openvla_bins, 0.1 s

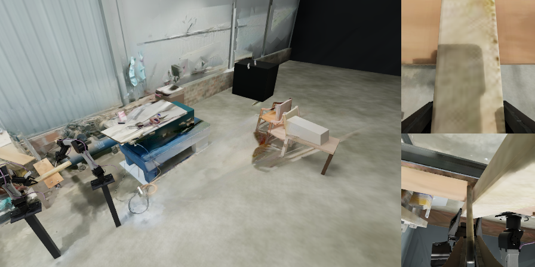R -1443 284 2032, -47 88 -7, 84 42 -34, 6. L -1570 452 1916, 48 27 84, 76 36 -55, 54. Camera 2214, 0 -85 -53

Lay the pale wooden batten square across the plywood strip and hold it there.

131 123 132 129 128 127 0 128 128 128 128 128 128 119
